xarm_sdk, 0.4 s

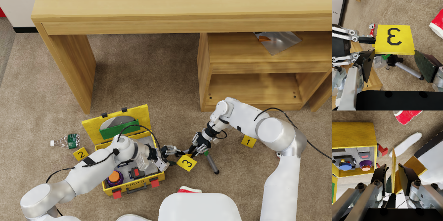R 446 -41 275, -44 54 -72, -88 -43 22, 21. L 424 7 293, 8 -78 -62, -44 53 -72, 66. Camera -8 50 1581, 47 1 -88, 0 -100 -1
right.set_servo_cartesian([446.5, -41.4, 275.2, 163.4, 41.2, -75.1])
right.set_gripper_position(185)
left.set_servo_cartesian([424.4, 7.1, 292.6, -130.8, -17.4, -159.5])
left.set_gripper_position(567)

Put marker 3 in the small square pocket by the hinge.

right.set_servo_cartesian([482.3, -118.6, 277.3, 173.3, 27.3, -71.5])
right.set_gripper_position(780)
left.set_servo_cartesian([426.5, 9.7, 292.2, -131.3, -16.9, -159.3])
left.set_gripper_position(376)
